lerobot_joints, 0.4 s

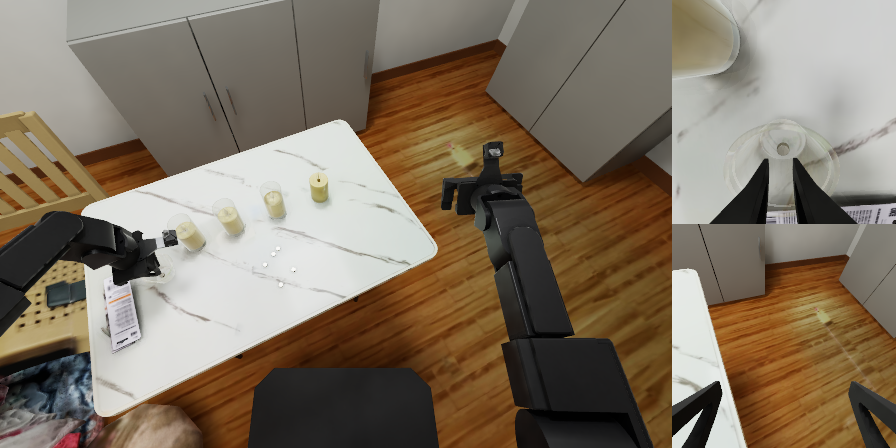R joints -6 8 0 -86 -1 1 34, 613 -264 177, 85 -7 -53, 0 -99 12, 99. L joints 22 -44 -33 53 0 -58 -24, 469 439 40, 8 -8 -99, -91 -41 -4, 17. Torso joints 0. Base. Camera 217 23 686, 50 0 -87, 0 -100 0
{"right_j1.pos": -6.4, "right_j2.pos": 8.0, "right_j3.pos": -0.1, "right_j4.pos": -85.7, "right_j5.pos": -1.0, "right_j6.pos": 0.7, "right_j7.pos": 34.2, "right_grip.pos": 99, "left_j1.pos": 21.8, "left_j2.pos": -44.1, "left_j3.pos": -33.0, "left_j4.pos": 53.2, "left_j5.pos": -0.2, "left_j6.pos": -57.6, "left_j7.pos": -24.3, "left_grip.pos": 17, "t1.pos": 0.0, "forward.pos": 0.0, "left.pos": 0.0, "turn_left.pos": 0.0}

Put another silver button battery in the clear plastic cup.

{"right_j1.pos": -6.4, "right_j2.pos": 8.0, "right_j3.pos": -0.1, "right_j4.pos": -85.7, "right_j5.pos": -1.0, "right_j6.pos": 0.7, "right_j7.pos": 34.2, "right_grip.pos": 99, "left_j1.pos": 21.8, "left_j2.pos": -44.1, "left_j3.pos": -32.4, "left_j4.pos": 54.9, "left_j5.pos": 2.7, "left_j6.pos": -58.8, "left_j7.pos": -27.9, "left_grip.pos": 16, "t1.pos": 0.0, "forward.pos": -0.1, "left.pos": 0.0, "turn_left.pos": 0.0}
